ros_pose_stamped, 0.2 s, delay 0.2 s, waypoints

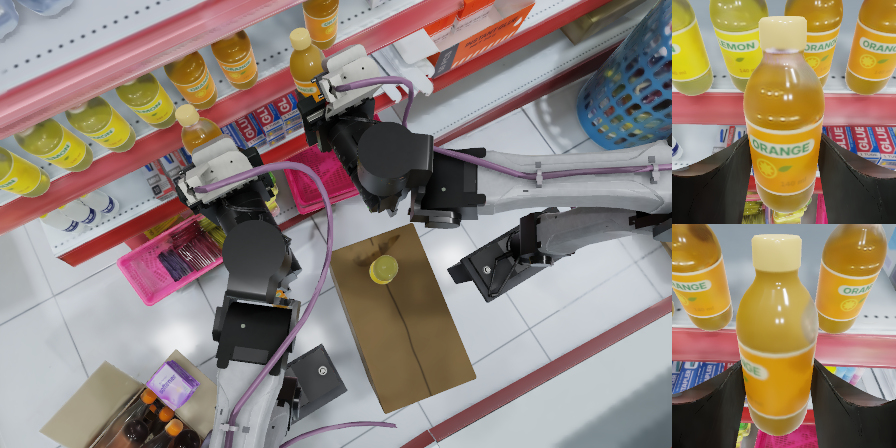R 348 -14 737, 100 -1 -3, -1 -100 3, 44. L 330 147 734, 100 0 -1, 0 -100 -1, 45. Camera 78 109 1229, 18 -11 -98, -50 -87 0
right_pose: {position: {x: 0.3476, y: -0.0138, z: 0.7368}, orientation: {x: 0.717, y: 0.005, z: 0.697, w: 0.014}}
right_gripper: {position: 0.0442}
left_pose: {position: {x: 0.3303, y: 0.1466, z: 0.7345}, orientation: {x: -0.710, y: 0.004, z: -0.704, w: 0.001}}
left_gripper: {position: 0.0454}

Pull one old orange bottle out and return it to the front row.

right_pose: {position: {x: 0.3453, y: -0.0110, z: 0.7350}, orientation: {x: 0.718, y: 0.004, z: 0.696, w: 0.010}}
right_gripper: {position: 0.0000}
left_pose: {position: {x: 0.3257, y: 0.1521, z: 0.7381}, orientation: {x: -0.702, y: 0.008, z: -0.712, w: 0.003}}
left_gripper: {position: 0.0000}
